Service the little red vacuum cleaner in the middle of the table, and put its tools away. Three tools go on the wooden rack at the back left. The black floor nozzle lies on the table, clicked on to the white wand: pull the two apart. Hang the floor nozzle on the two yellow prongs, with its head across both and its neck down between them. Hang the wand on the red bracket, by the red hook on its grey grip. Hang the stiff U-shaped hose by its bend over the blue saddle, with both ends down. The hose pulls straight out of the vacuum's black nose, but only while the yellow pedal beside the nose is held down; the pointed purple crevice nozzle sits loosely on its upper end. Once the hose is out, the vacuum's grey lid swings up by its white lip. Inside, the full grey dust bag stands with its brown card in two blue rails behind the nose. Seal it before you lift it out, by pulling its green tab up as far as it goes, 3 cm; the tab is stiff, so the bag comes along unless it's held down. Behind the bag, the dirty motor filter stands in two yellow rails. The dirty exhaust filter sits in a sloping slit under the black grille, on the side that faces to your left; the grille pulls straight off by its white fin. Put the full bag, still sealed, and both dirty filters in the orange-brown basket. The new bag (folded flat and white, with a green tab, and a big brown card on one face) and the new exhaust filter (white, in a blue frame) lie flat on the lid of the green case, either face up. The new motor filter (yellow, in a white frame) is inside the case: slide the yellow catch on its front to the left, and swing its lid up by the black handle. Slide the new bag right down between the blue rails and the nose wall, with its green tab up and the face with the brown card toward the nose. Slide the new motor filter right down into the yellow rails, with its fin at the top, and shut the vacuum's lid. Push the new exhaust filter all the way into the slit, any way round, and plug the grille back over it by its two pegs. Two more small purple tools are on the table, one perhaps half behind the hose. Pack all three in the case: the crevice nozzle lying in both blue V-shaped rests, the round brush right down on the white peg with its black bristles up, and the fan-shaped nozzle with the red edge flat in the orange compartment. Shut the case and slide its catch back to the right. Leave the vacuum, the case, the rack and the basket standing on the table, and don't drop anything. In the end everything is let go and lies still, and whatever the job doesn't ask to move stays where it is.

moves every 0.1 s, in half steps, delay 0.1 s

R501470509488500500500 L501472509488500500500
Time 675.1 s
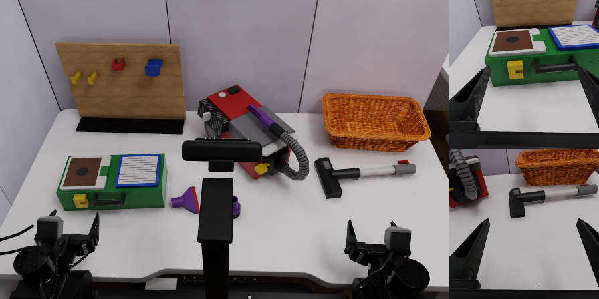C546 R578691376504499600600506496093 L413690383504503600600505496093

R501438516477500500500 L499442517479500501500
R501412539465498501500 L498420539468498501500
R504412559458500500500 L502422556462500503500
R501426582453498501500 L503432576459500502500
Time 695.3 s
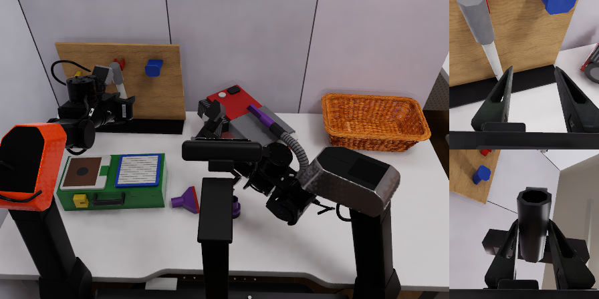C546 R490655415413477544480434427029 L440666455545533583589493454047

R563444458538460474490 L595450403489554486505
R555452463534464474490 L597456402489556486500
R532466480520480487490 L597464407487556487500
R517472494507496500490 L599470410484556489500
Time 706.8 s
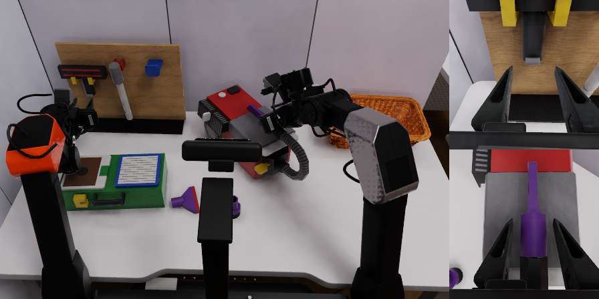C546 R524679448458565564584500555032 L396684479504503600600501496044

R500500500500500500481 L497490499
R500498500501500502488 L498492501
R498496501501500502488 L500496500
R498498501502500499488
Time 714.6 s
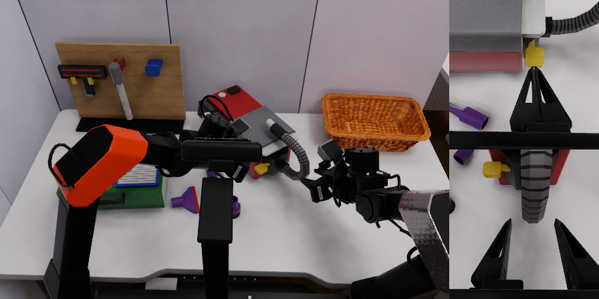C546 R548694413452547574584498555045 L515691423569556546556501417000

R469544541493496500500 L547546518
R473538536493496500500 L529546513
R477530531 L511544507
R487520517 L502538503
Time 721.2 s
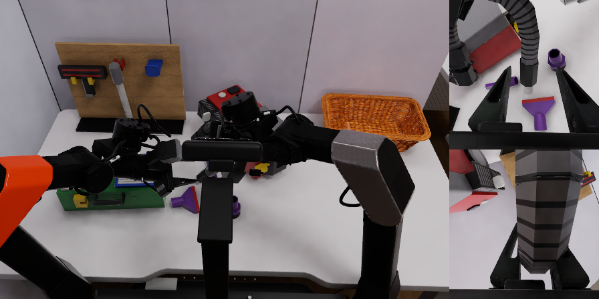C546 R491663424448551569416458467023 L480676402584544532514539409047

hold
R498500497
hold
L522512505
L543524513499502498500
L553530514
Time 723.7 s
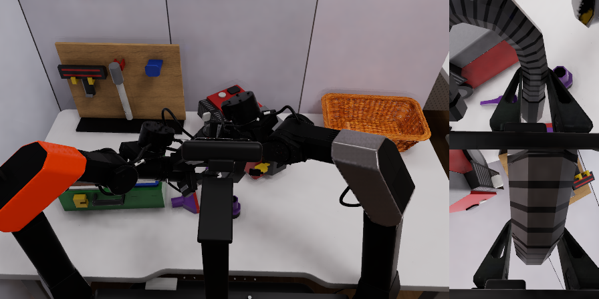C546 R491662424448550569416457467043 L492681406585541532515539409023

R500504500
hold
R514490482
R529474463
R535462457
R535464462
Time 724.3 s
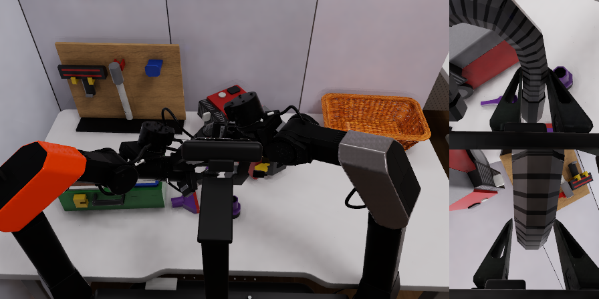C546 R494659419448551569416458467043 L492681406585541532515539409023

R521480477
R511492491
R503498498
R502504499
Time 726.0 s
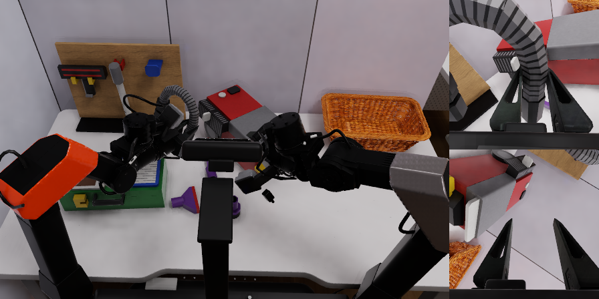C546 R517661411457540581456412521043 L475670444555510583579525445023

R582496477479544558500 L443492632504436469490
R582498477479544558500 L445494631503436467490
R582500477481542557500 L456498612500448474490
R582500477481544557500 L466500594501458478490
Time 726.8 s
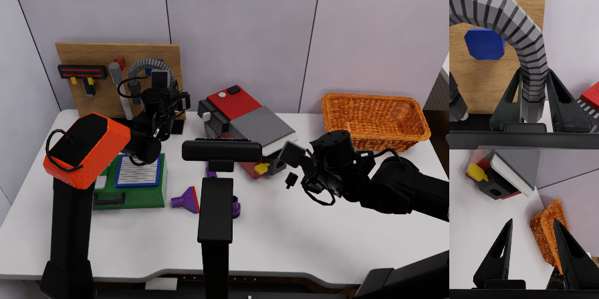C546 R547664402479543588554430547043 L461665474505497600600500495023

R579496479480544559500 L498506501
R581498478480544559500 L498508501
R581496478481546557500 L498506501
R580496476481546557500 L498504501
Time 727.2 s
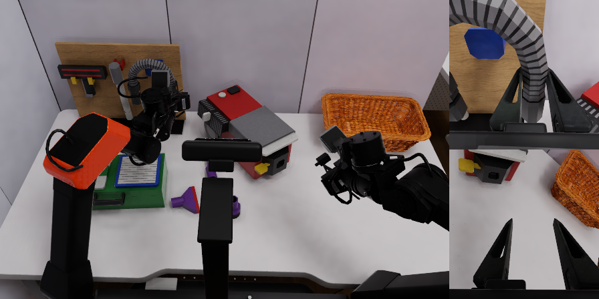C546 R561667398487552585589468534043 L461666475505498600600500495023

R572498479482542551500
R564500482485538544500
R539496490493522523500
R520494497499510506500
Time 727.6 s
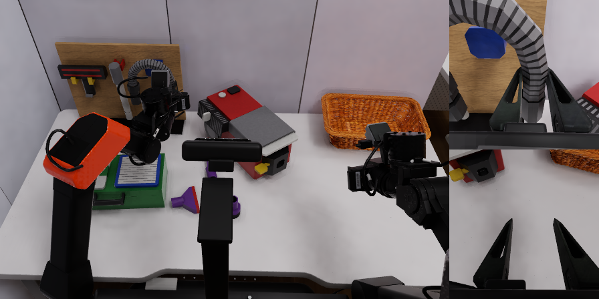C546 R573668395490558581599499512043 L461666475505498600600500495023

R500492500
R501494502
R501494502
R501494502
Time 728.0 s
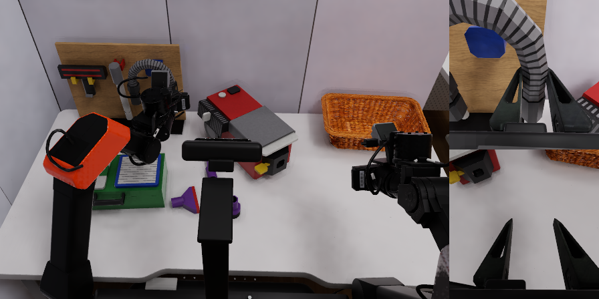C546 R573668395490558581599500513043 L461666475505498600600500495023

R500496500
hold
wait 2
L502500522
L503500543
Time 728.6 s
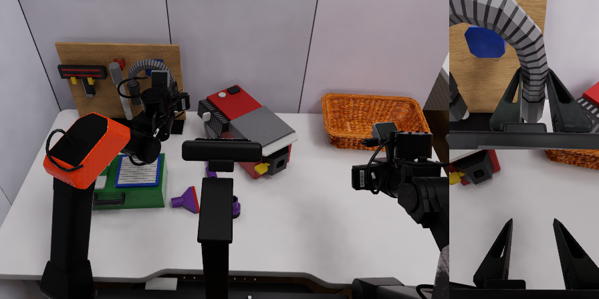C546 R573667395490558581599500513043 L461666476505498600600500495023

L503498557
L503506562
L503512554497500499490
L503516547
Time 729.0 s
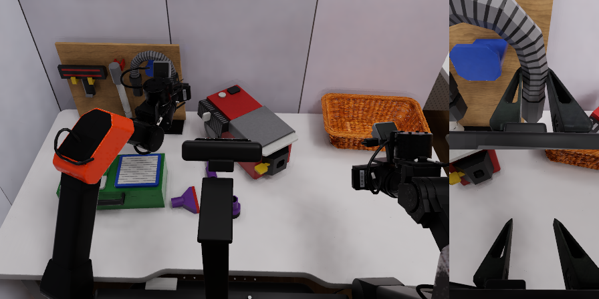C546 R573667395490558581599500513043 L461666486505499600600500495023

L502524527
L502530511
L502532503
L501530502
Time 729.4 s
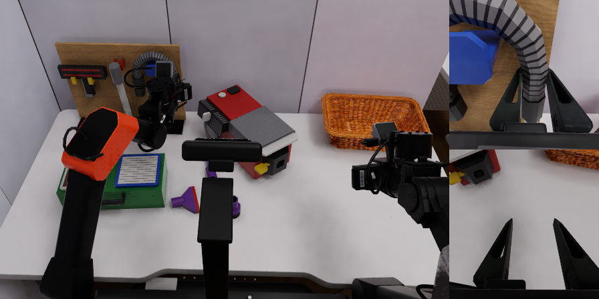C546 R573667395490558581599500513043 L461672489504500600600500496023

L501514502500500500514
hold
L500502500500500500517
L500502500500502500508
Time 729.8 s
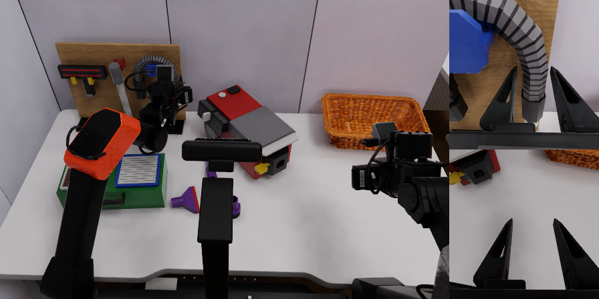C546 R573667395490558581599500513043 L461672490505499600600500495038

hold
hold
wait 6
L502494468
L503486437
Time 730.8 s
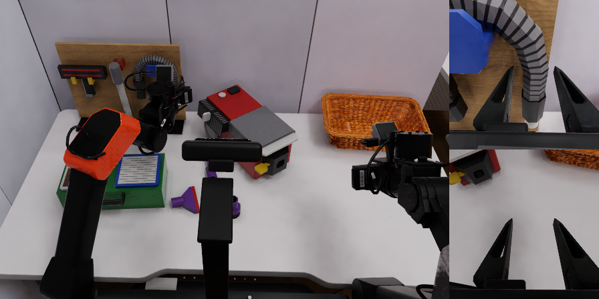C546 R573667395490558581599500513043 L461673489505499600600500495042

L513486414497514502500
L519488406492528505500
L518494427483542511494
L524496447476554515494
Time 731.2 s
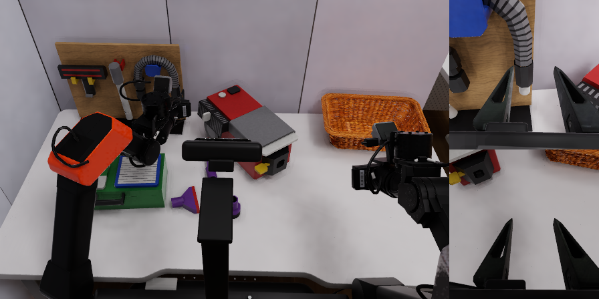C546 R573667395490558581599500513043 L466675473524509597597504476040

L520498460474556519491
L519500462474556519494
L526510465471556518500
L528520469468556517500
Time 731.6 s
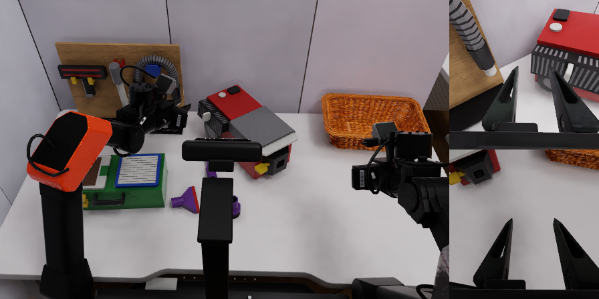C546 R573667395490558581599500513043 L472678464559533574577506436032

L525520473470550516500
L521522477475542516500
L512516493485522509500
L505510504495504503500
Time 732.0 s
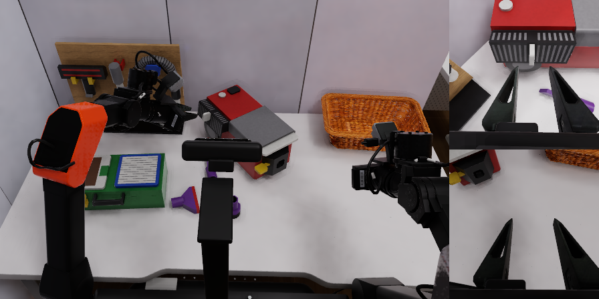C546 R573667395490558581599500513043 L476680459573549548555501416032

L499506503
hold
hold
hold
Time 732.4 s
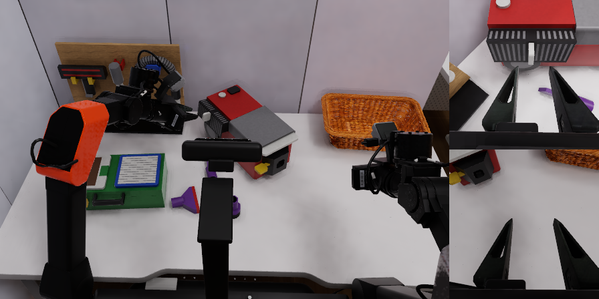C546 R573667395490558581599500513043 L476681459573549548555500416032

hold
L520510509
L539522518
L550534523
L550540523
L540536522
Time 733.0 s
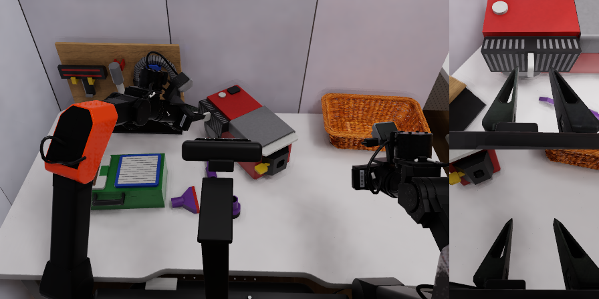C546 R573667395490558581599500513043 L483685463573549548555501416032

L532530518
L516518511497500499484
L504508507497500499484
L500502504500498500476
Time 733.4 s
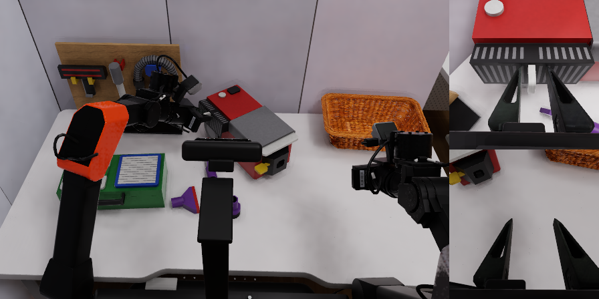C546 R573667395490558581599500513043 L486688465573549548555500416012

L501500502500498500484
L502502499499500498494
L502500499499500498494
L502502499500500500494
L488494491
L476486484
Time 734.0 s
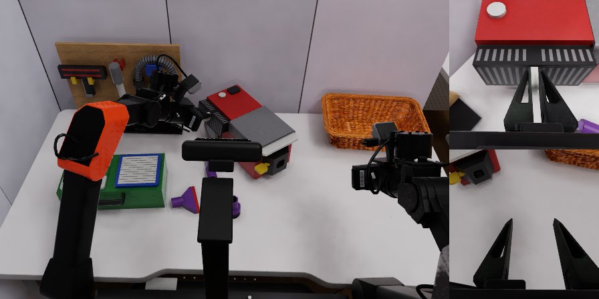C546 R573667395490558581599500513043 L486688466573549548555501417007

L467488478
L458486474
L453488473
L452490468
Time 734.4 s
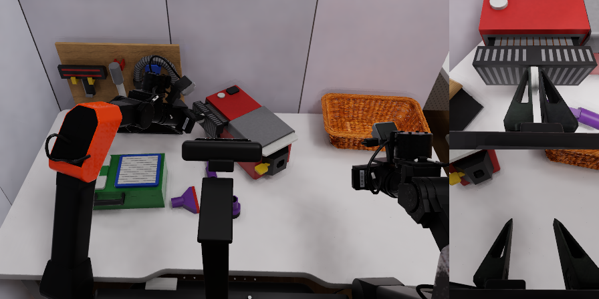C546 R573667395490558581599500513043 L480688461573550548555500416007

L467490481
L487482494
L497484499
L500490500
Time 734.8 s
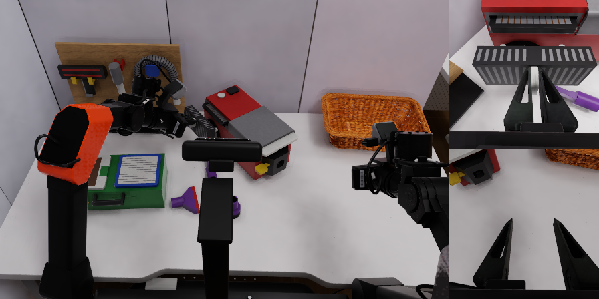C546 R573667395490558581599500513043 L476688459572551547556499417007

L500490500
L498490501
L498492501
L498494501
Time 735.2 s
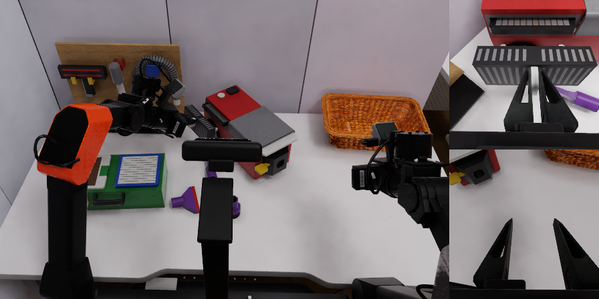C546 R573667395490558581599500513043 L476687459572550548555500417007

hold
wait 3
L500506469499506503494
L499510437499514506494
L509522400495526510494
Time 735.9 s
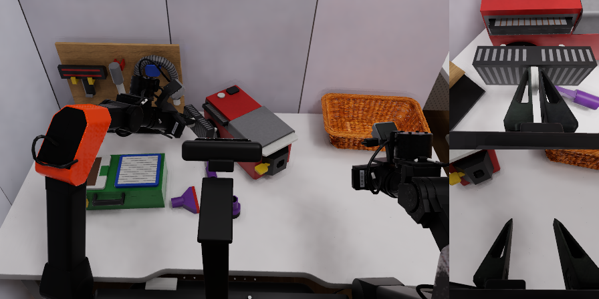C546 R573667395490558581599500513043 L475689452574552543550502413007

L522528383493534516494
L559542398491544520494
L588550422489550524494
L601558447490548522494
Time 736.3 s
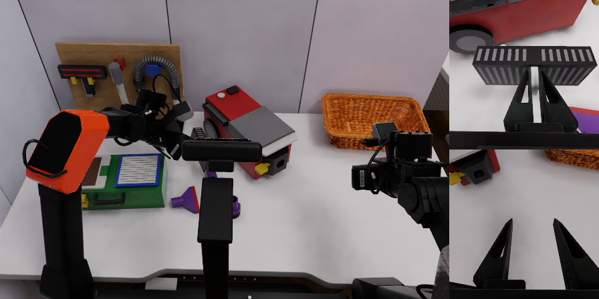C546 R573667395490558581599500513043 L484693436576561523526504403007

L597572459488542522494
L559580473489524516494
L525582484492510510494
L502568492494502506494
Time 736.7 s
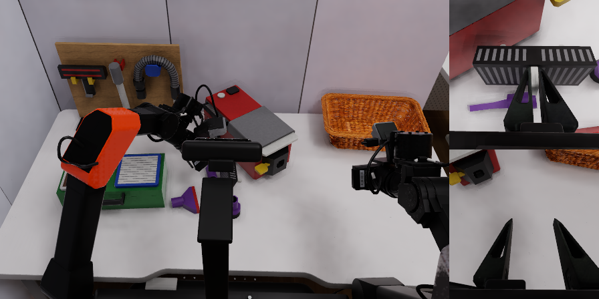C546 R573667395490558581599500513043 L497705431573568506506501400007

L496546498
L496520500498500501514
L496504500500498500508
L496502500500498500519
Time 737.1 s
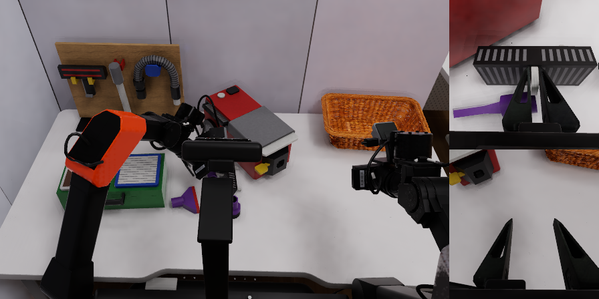C546 R573667395490558581599500513043 L497709431573568506506502400016

L496504498498500501513
L495508496497500502508
L495510496
L497510495
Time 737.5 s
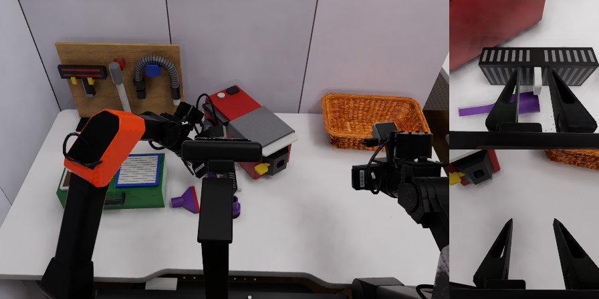C546 R573667395490558581599500513043 L496708431573568506507502400028

L498510497
L498508497
L498506497
L499504498
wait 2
R476504518503496489496 L484472501
R448508534505492478500 L468444501502498499500
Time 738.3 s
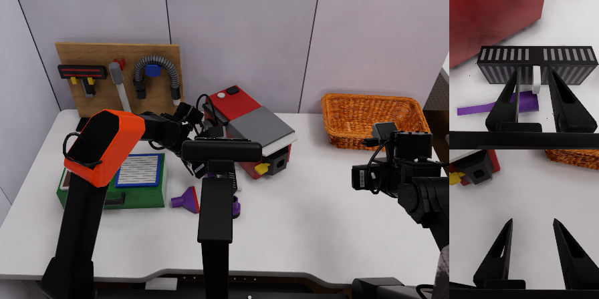C546 R573666396494557582599496510042 L495709430572570504506500400028

R407506551509480466488 L451424500505492497500
R391510563511482458490 L442414494505488497500
R376514573513478452486 L420416477507468496500
R372522577512480448491 L403422466508450495500
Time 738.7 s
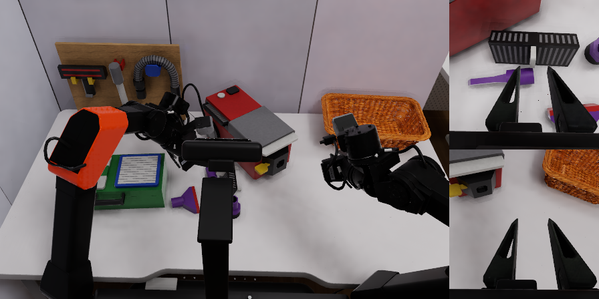C546 R556665406499547588593468518027 L484697429571569512518499402028

R372528577511482446495 L393418453512444493500
R370536579511484446500 L391410450515442491500
R372546577514484447500 L388412449515442491500
R370552576514484447500 L387414448514440492500
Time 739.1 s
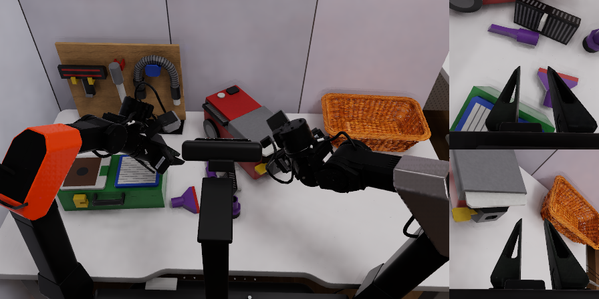C546 R533667421504535594573435521023 L463686420561567542556501417028

R376562573512484448500 L388416449514440492500
R376566573513486449500 L389418446514442492500
R380576572513486449500 L390418448514442492500
R379582570512486450500 L390416448515440493500
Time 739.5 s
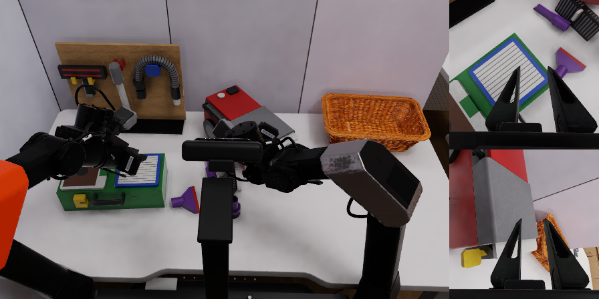C546 R509675436503520598541410517023 L439672410536563569588502453028

R387584568511488453500 L392416447515440493500
R391582563512488455500 L394420446514442492500
R431568559507492470500 L409436455510450494500
R469556557500498486500 L422450466507458496500
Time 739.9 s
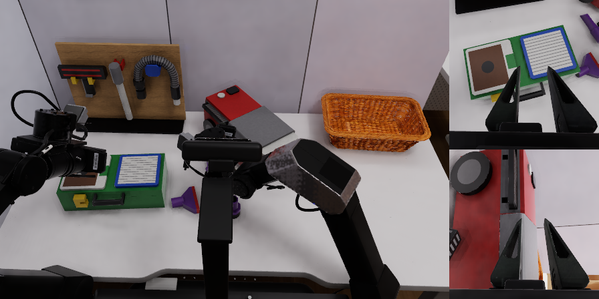C546 R492685448500512599516402512023 L419659401510559581599500488028

R497528549 L457472480505478497500
R510502546503502501500 L482486494504490500500
R506496525 L497496499
R502498511
